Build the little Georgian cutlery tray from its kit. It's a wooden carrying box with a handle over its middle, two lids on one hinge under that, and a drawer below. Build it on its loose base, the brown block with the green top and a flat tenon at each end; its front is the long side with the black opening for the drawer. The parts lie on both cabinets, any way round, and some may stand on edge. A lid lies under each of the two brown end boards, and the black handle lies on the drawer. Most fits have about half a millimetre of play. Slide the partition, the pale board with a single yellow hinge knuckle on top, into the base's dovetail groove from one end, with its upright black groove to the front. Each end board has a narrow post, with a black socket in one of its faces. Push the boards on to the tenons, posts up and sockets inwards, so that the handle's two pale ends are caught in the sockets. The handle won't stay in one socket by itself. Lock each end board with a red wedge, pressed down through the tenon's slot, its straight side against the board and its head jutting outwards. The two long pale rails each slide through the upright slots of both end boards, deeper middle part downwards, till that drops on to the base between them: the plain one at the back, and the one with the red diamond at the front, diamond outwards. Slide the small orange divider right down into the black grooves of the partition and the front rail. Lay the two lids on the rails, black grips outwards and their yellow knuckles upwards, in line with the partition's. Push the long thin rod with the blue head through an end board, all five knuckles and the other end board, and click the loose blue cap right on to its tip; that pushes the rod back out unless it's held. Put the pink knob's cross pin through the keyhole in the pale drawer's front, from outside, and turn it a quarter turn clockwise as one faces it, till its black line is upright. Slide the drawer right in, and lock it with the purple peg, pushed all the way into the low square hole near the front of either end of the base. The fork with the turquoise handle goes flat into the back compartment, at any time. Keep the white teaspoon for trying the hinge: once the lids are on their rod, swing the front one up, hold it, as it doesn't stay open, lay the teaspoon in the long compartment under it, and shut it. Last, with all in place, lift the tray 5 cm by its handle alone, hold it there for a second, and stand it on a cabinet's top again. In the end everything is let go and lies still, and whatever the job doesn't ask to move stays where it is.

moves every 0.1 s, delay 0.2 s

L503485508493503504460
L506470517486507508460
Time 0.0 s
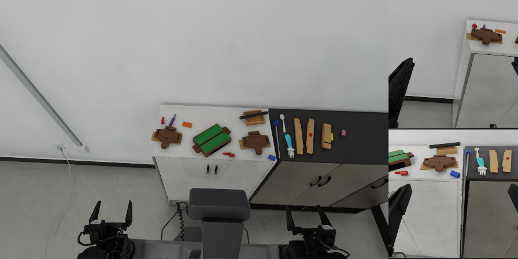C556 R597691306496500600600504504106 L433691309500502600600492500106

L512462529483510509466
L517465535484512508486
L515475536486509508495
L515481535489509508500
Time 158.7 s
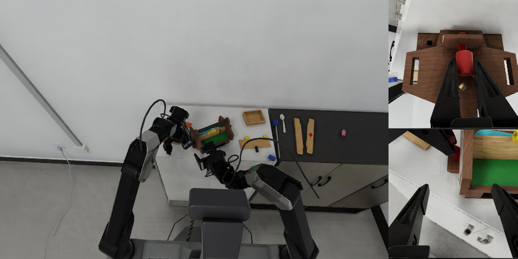C556 R511714371458544579588501547069 L501718386548585523455501589015

L499507498
L499506498
L499506498
L499507498
L499507498
L499506498
L499506498499500501514
L499506498499500501514
L500505499499500500511
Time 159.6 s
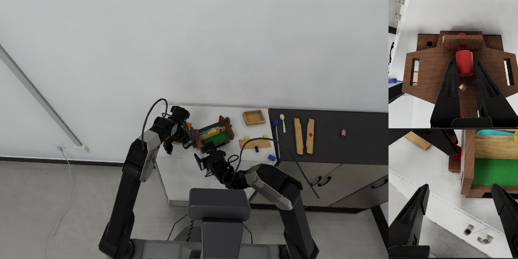C556 R511714371458544579588501547069 L502718386547585523455501589016

L501496501
L501492502
L500494501
L500497501
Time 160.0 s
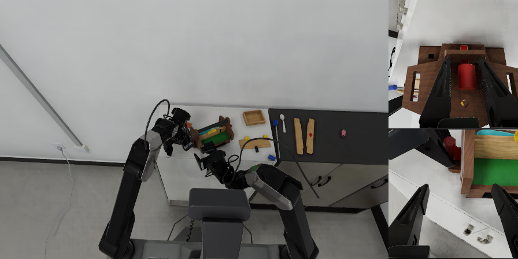C556 R511714371458544579588501547069 L501721386545586521455502589028

hold
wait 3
L494486497501501500500
L488473495501502500500
L488472496
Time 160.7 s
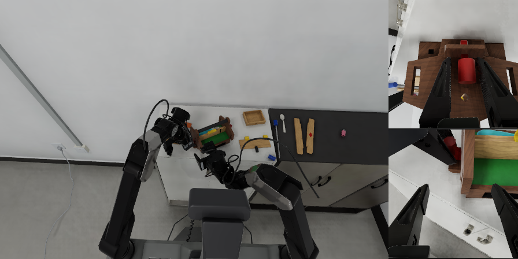C556 R511714371458544579588501547069 L501720385546586522455502589028

L489480501506508501500
L489489500509515503500
L488493500510516503505
L488492501510516502505
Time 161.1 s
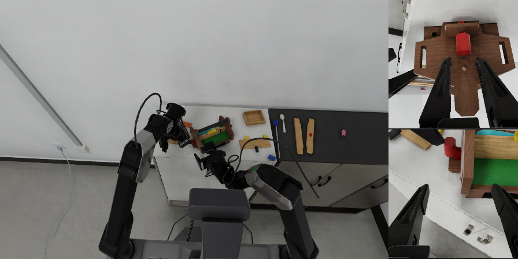C556 R511714371458544579588501547069 L498711384548585522464496593028

L490491502511516502500
L489492502511516503500
L490493501511516503500
L489492501511515503500
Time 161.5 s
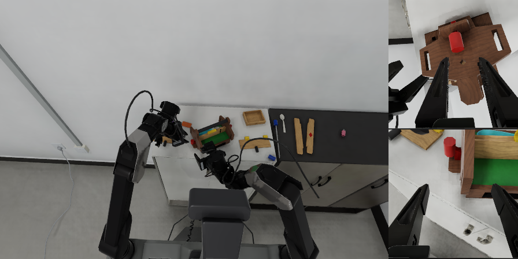C556 R511714371458544579588501547069 L494708385551583523488480597032

L489493500511515503500
L489492500512516503500
L490492500512516503500
L490493501512515503500
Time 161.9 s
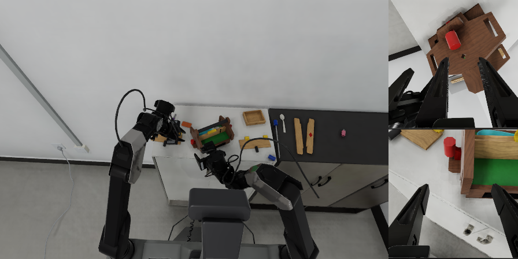C556 R511714371458544579588501547069 L491705385553581525511464593032

L490493501512515503500
L489493500512514504500
L489493500512514504500
L490492499512515503500
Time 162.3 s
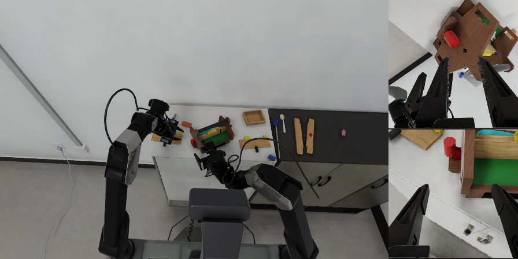C556 R511714371458544579588501547069 L488702385556579526533450580032

L490493500512514503500
L489493500513514504500
L490493499513514504500
L490492499513514504500
